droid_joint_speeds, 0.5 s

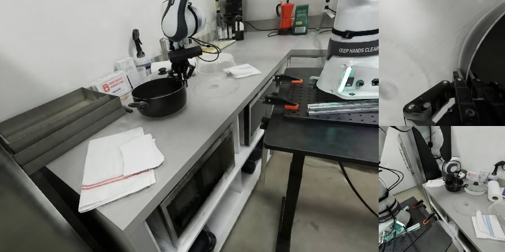R joints 1 38 -5 -115 8 153 37, 593 -38 84, 0 3 -100, 73 69 2, 9. Camera 117 724 439, 46 -71 -54, -88 -44 -17

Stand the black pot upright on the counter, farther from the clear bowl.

[-0.17, -0.43, -0.06, -0.52, -0.01, 0.10, -0.35, 1.00]
